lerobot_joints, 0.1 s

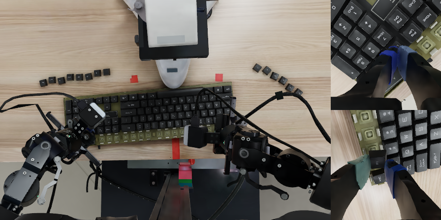R joints 14 49 -69 112 11 14 -50, 158 -103 60, 20 14 -97, 98 -8 19, 16. L joints 19 -50 18 102 -26 -17 43, 154 211 40, 19 -19 -96, -71 -70 -1, 0. Camera 147 -7 853, 7 4 -100, -1 -100 -4
{"right_j1.pos": 14.2, "right_j2.pos": 49.0, "right_j3.pos": -69.0, "right_j4.pos": 111.7, "right_j5.pos": 11.5, "right_j6.pos": 14.0, "right_j7.pos": -50.3, "right_grip.pos": 16, "left_j1.pos": 18.8, "left_j2.pos": -50.3, "left_j3.pos": 18.0, "left_j4.pos": 102.0, "left_j5.pos": -25.8, "left_j6.pos": -16.6, "left_j7.pos": 43.4, "left_grip.pos": 0}

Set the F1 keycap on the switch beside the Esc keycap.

{"right_j1.pos": 16.5, "right_j2.pos": 47.1, "right_j3.pos": -69.4, "right_j4.pos": 109.2, "right_j5.pos": 14.0, "right_j6.pos": 19.1, "right_j7.pos": -51.8, "right_grip.pos": 11, "left_j1.pos": 18.8, "left_j2.pos": -50.3, "left_j3.pos": 18.0, "left_j4.pos": 102.0, "left_j5.pos": -25.8, "left_j6.pos": -16.6, "left_j7.pos": 43.4, "left_grip.pos": 0}
